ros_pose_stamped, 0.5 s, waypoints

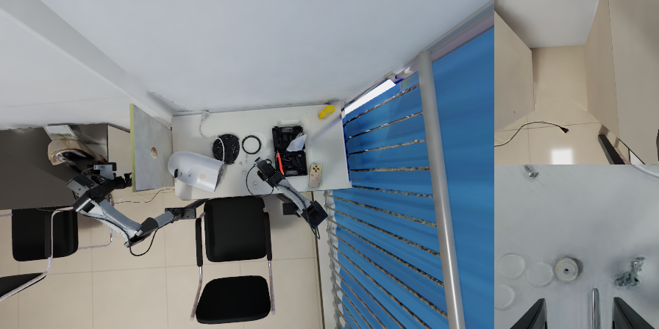R 275 -163 70, 26 23 -94, 65 -76 -1, 39. L 274 566 319, 48 -1 -88, 0 -100 1, 98. Camera 249 -73 1207, 5 1 -100, -4 -100 -1
right_pose: {position: {x: 0.2748, y: -0.1629, z: 0.0703}, orientation: {x: -0.924, y: -0.340, z: -0.164, w: 0.065}}
right_gripper: {position: 0.0386}
left_pose: {position: {x: 0.2735, y: 0.5660, z: 0.3192}, orientation: {x: 0.968, y: 0.000, z: 0.249, w: 0.005}}
left_gripper: {position: 0.0982}

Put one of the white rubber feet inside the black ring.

right_pose: {position: {x: 0.2746, y: -0.1495, z: 0.0494}, orientation: {x: -0.919, y: -0.351, z: -0.166, w: 0.068}}
right_gripper: {position: 0.0380}
